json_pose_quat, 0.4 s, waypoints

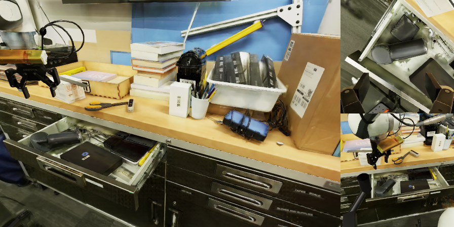R 418 321 75, 1 2 -100, 74 -68 -1, 80. Camera 182 -379 329, 75 46 -47, 53 -85 3
{"arm": {"position": [0.418, 0.321, 0.075], "rotation": [0.007, -0.916, -0.401, -0.006], "gripper": 0.080}}

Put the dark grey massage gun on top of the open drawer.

{"arm": {"position": [0.414, 0.315, 0.022], "rotation": [-0.002, -0.998, -0.065, 0.000]}}
